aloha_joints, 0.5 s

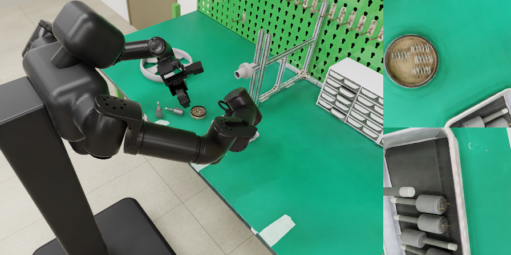R joints -65 -28 81 -62 60 -33 36, 612 -123 79, 45 21 -87, 6 96 26, 21. L joints -45 32 -48 -88 92 72 44, 497 139 79, 35 -16 -93, -41 -91 0, 11. Camera -158 -785 1059, 42 57 -71, 81 -59 0
[-0.783, 0.562, -0.844, -1.527, 1.604, 1.250, 0.772, 0.10, -1.131, -0.496, 1.417, -1.076, 1.055, -0.569, 0.625, 0.19]

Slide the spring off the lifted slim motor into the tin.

[-0.885, 0.436, -0.950, -1.292, 1.397, 1.184, 0.549, 0.00, -1.105, -0.378, 1.472, -0.863, 1.133, -0.546, 0.482, 0.00]
